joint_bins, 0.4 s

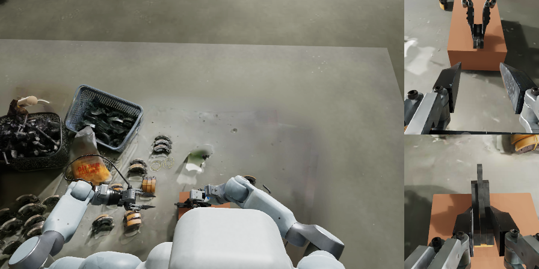R joints -41 70 -30 74 -3 -12 -45, 334 121 82, -4 70 -71, 100 7 0, 19. L joints 53 -36 11 -60 -31 -35 70, 328 254 145, 5 -88 -47, -100 -6 0, 42. Camera -1 30 1442, 45 2 -89, 3 -100 -1

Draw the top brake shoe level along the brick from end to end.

136 132 120 146 116 83 125 0 128 128 128 128 128 128 128 106
